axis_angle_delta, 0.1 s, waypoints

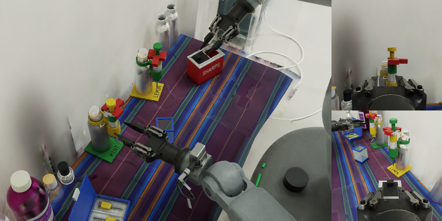R 491 -278 116, 36 73 -58, 90 -44 0, 30. L 548 131 148, 100 -7 0, -7 -100 -1, 40. Camera 141 676 1068, 29 -55 -78, -89 -46 0

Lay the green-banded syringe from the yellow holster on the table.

right position: 0.1 -0.1 0.3; rotation: 0.02 -0.52 -0.86 0.6; gripper: 3.1
left position: 0.1 -0.9 -0.1; rotation: -0.03 -0.83 -0.55 1.1; gripper: 4.1
